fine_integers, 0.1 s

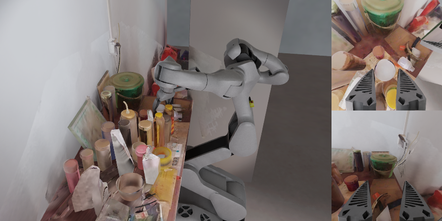R 350 -317 179, 92 -17 -36, -16 -98 7, 119. L 392 -67 171, 25 -29 -92, -73 -69 2, 85. Camera 124 1501 1234, 12 -82 -56, -99 -15 0
34968,-31691,17931,24759,-1432,16805,11871,39180,-6664,17066,26884,-11561,5231,8454

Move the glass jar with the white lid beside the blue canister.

34976,-31668,17938,24770,-1429,16803,11859,39683,-6872,16793,26861,-11615,5411,8622
